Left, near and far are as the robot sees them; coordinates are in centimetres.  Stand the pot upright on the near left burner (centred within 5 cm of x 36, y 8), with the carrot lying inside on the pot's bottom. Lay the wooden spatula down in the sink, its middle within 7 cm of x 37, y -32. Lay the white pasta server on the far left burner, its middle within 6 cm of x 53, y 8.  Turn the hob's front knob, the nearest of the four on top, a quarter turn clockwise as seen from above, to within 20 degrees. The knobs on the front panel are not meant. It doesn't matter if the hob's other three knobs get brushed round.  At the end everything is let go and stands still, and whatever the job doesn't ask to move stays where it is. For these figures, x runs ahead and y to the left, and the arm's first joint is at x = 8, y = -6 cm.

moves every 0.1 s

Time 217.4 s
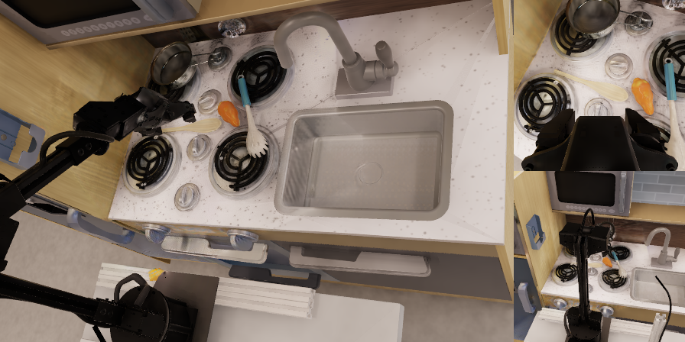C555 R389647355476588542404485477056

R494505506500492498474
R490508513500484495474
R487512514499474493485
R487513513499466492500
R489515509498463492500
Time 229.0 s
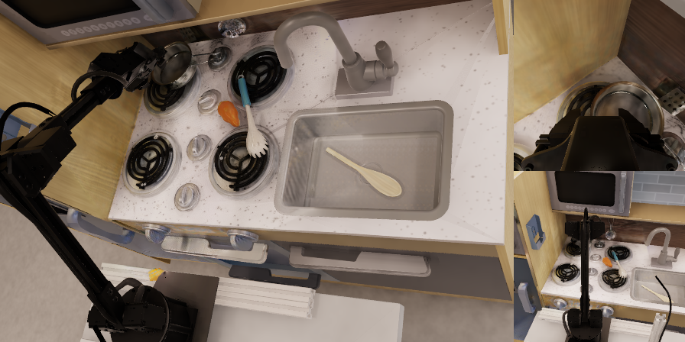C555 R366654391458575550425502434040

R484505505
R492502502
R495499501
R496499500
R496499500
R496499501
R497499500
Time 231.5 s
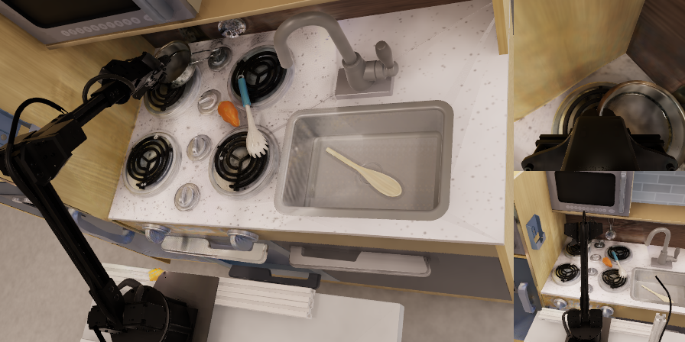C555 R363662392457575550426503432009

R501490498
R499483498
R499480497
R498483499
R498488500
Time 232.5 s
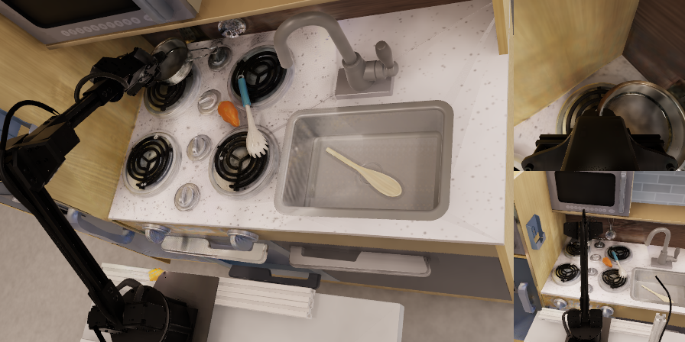C555 R364658391459576550425503434009

hold
hold
hold
hold
R498498491500498500492
R497497482500497500492
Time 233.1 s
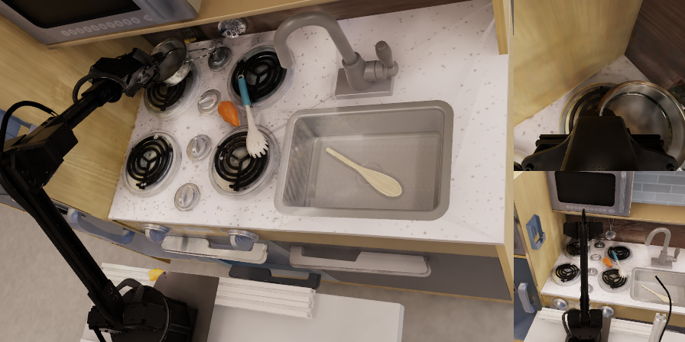C555 R364657389458576549426503433009

R494496466500489500492
R492496455500482501492
R491496450500477501492
R494496450500476501492
R495498450500475501492
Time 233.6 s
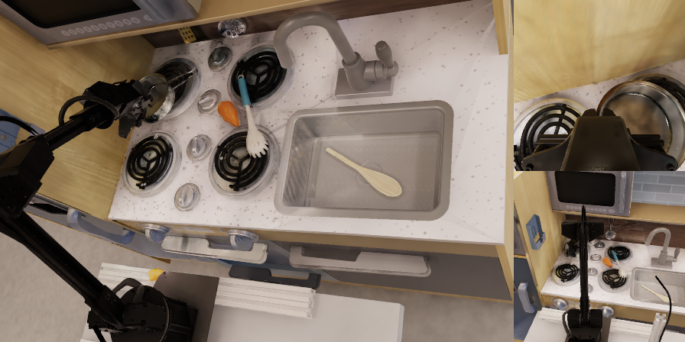C555 R359656368444576532454502411009

R494500450500475501492
R495505451500478500492
R494509452500481500492
R495513460500489500492
R496516469500495500492
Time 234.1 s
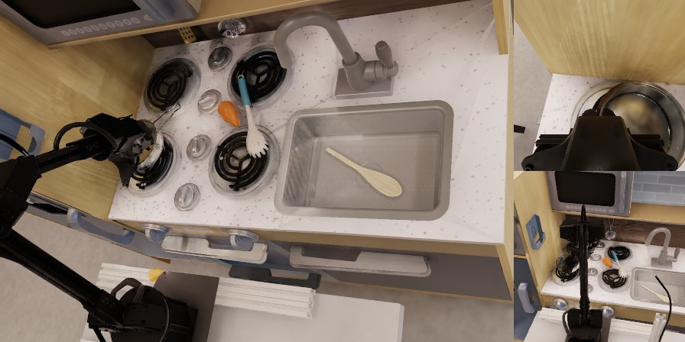C555 R356659343434575508489501401009

R497515481
R500513490
R502509498
R503507501501502498492
R503505503501502498521
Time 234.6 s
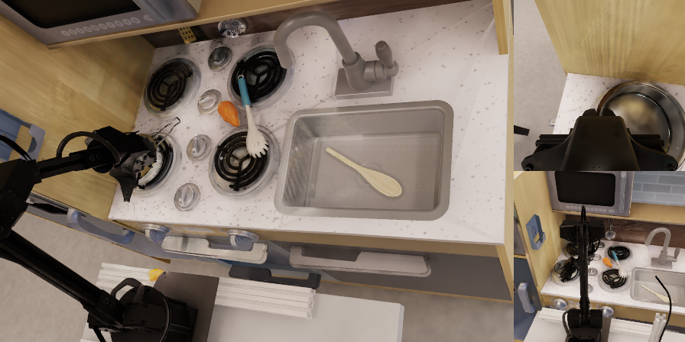C555 R355661339432573507491501400010

R503505502501502497521
R503505503501502497516
R503505502501502497500
R502503501
R501502501
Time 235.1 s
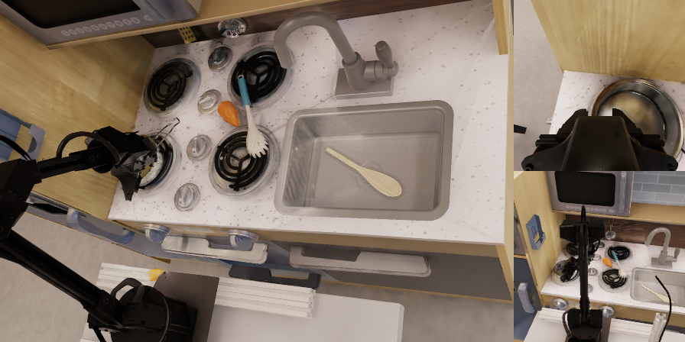C555 R355662339434575509490503401028

hold
hold
hold
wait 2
R505491500
R511481501
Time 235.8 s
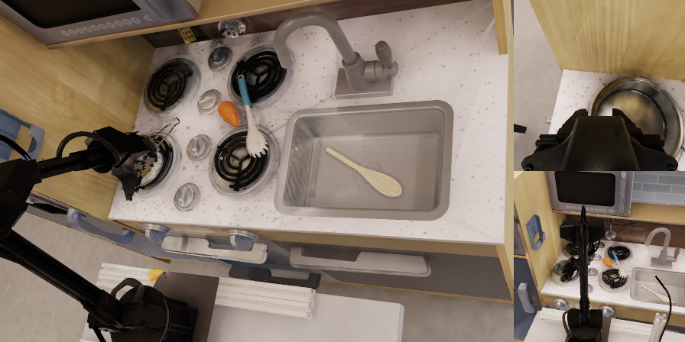C555 R356662339435576509489503401028

R524473506501504498500
R534465514504508497500
R547474527508515492522
R556486535511521488522
R559502539511524485512
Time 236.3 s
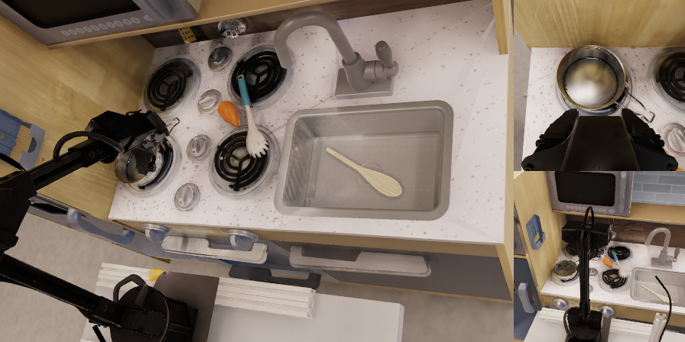C555 R372654347447581525472511405048

R560510542512525483500
R550513537509519487500
R540515531505514492500
R528512525503508496500
R520510521501503498500
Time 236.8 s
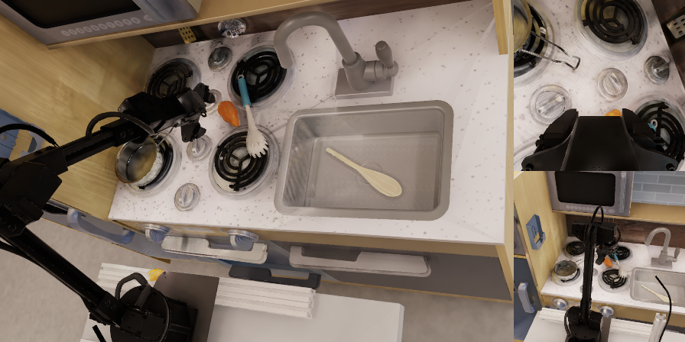C555 R395660364475584548450531419049

R511505513
R505501506
R502498503
R502498503
R502498503
R503497503
R502498502
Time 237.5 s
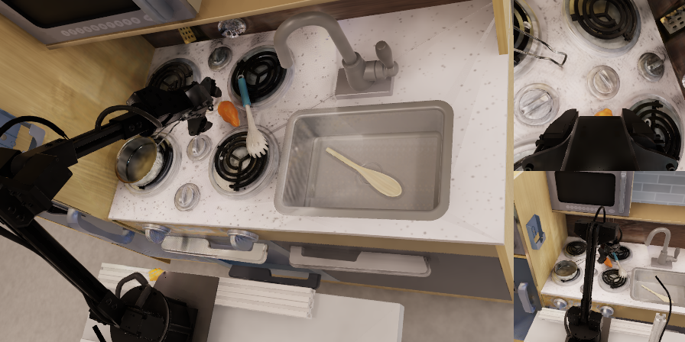C555 R396661367476584548450532420049

hold
hold
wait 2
R501504502
R503509503501500500500
R503514503
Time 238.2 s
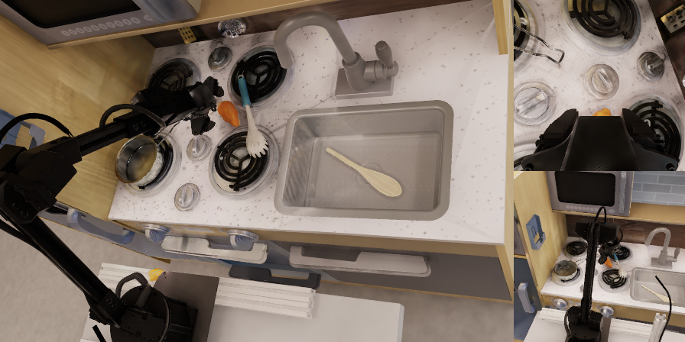C555 R397663368476584549451533419049

R504516503
R503513503
R502510503
R502505502500501499460
R500502501500501499460
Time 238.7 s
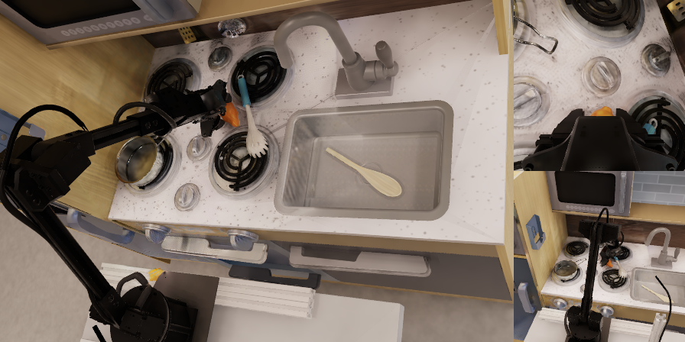C555 R398668369477584549450533420034

R500500501500500500464
R499500500500500500468
R499500500500500500469
R499500500500500500469
R498495498
R498490496
R496483495
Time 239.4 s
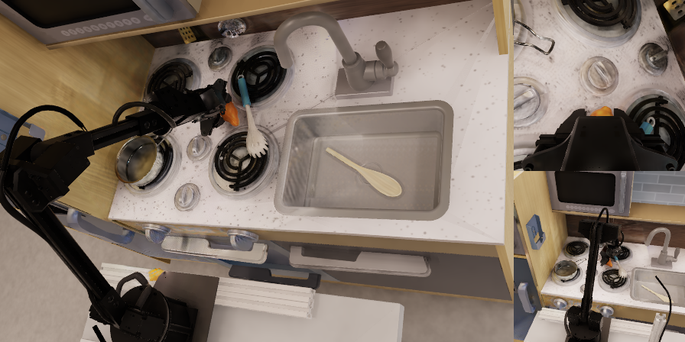C555 R399666369478584550448533421031

R495479494
R494486494
R495494496
R495499496
R495500496
R495500496
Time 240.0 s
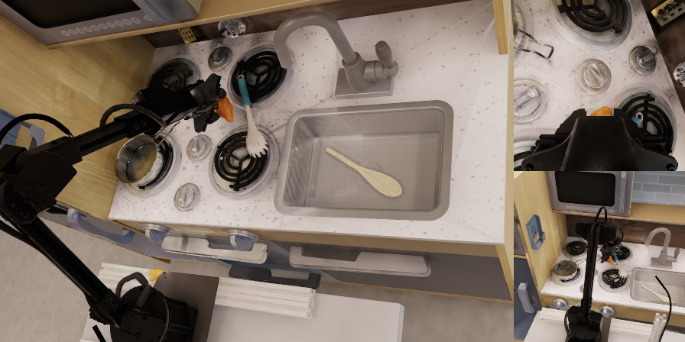C555 R399662368480584551448535422031

R496499497
R497500497
R497500498
R497500499
hold
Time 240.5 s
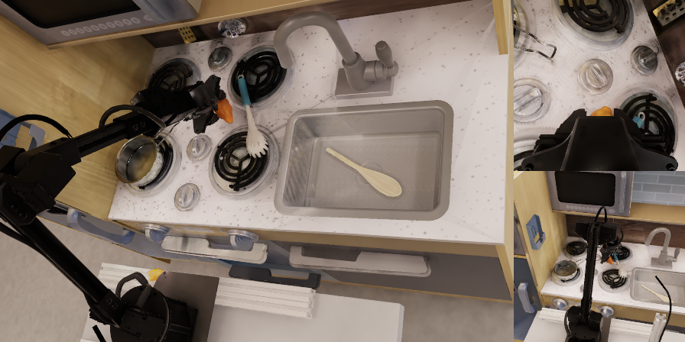C555 R399662368479584551448534422031

hold
hold
hold
R491493498499499501490
R483486495
R465476492496496505490
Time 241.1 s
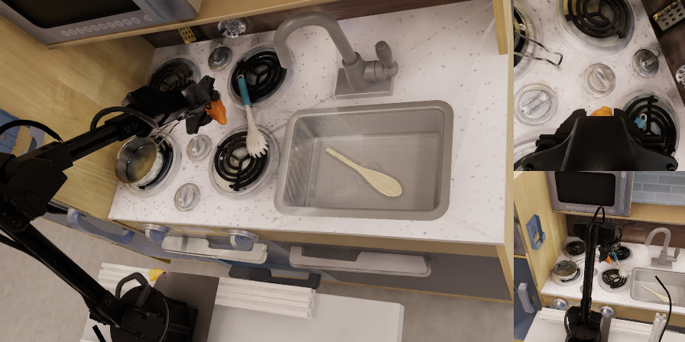C555 R395658366477585548446530421031

R448471489493493509490
R435478486491489510490
R429486483490488512490
R432503479490489512490
R438514478491490510490
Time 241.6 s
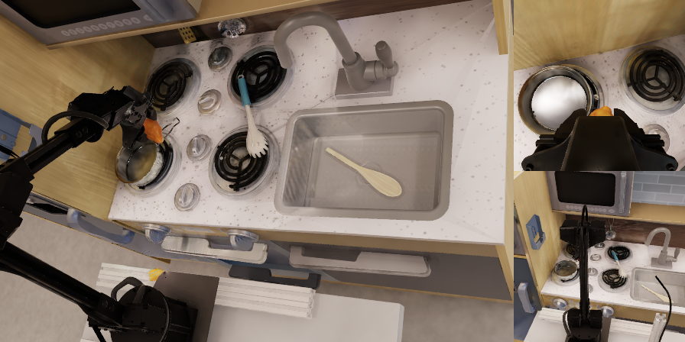C555 R366652358455585529455508411031

R454523479493494506490
R468527482496496503490
R483526487
R493520494
R498511499502502498490
